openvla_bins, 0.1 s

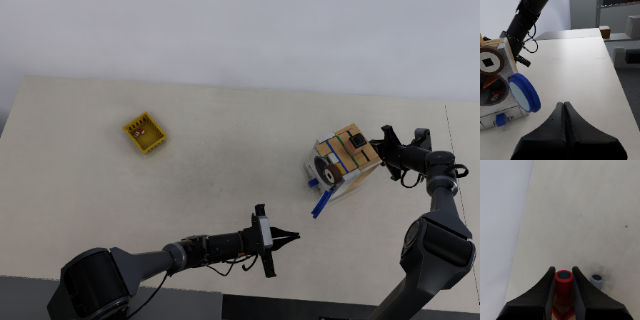R 386 -39 980, -34 -31 89, 34 84 42, 17. L 125 180 804, 96 -7 29, 14 96 -25, 0. Camera 966, 0 -39 -92

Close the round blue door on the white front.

128 128 128 128 128 128 0 132 128 134 144 121 121 0
